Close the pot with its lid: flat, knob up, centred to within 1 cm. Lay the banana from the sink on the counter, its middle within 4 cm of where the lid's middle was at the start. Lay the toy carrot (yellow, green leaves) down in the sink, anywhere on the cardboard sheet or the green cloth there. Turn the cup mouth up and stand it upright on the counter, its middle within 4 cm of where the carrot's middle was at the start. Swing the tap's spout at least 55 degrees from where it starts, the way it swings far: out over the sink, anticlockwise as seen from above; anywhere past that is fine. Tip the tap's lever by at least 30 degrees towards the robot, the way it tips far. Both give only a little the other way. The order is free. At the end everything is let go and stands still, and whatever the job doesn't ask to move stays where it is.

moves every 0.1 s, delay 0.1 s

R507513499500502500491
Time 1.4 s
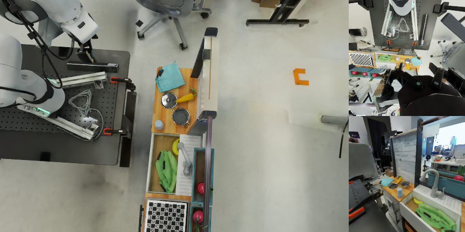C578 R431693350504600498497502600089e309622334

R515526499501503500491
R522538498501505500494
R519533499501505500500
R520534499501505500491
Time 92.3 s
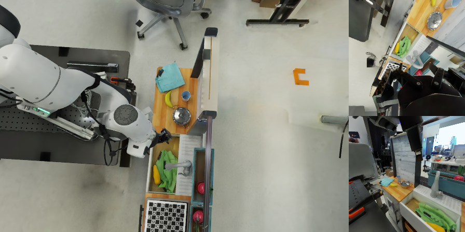C578 R484757271522596481588489547090e390620315

R502497499
R503497499
R503497499
R503497499
R503498499
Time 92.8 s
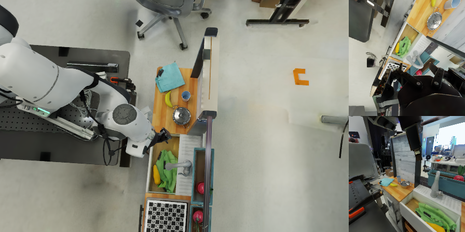C578 R483756272523596481588489547090e390620315

R502499499
R502500499
hold
hold
hold
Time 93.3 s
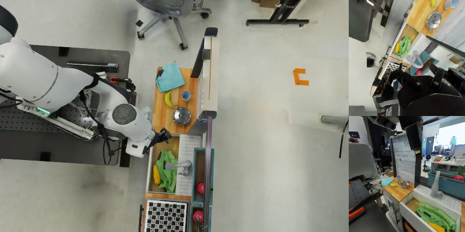C578 R484756272523595481588488547090e389619315

hold
hold
hold
hold
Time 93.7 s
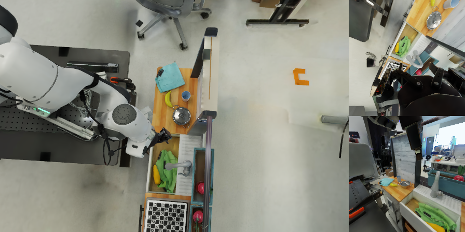C578 R484756271523595481588488547090e389619315

hold
hold
hold
hold
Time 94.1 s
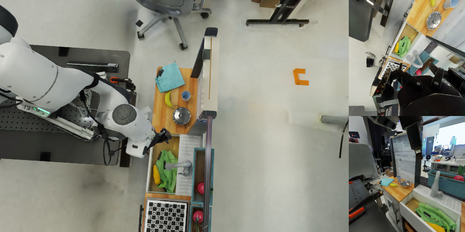C578 R484756271523595481588488547090e389619315

hold
hold
hold
hold
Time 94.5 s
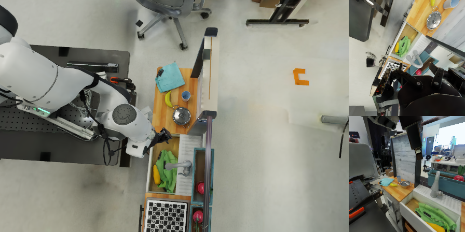C578 R484756271523595481588488547090e389619315

hold
hold
hold
hold
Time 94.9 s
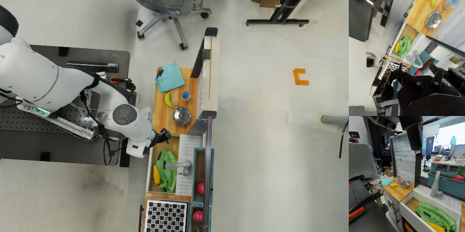C578 R484756271523596481588488547090e390620315

done
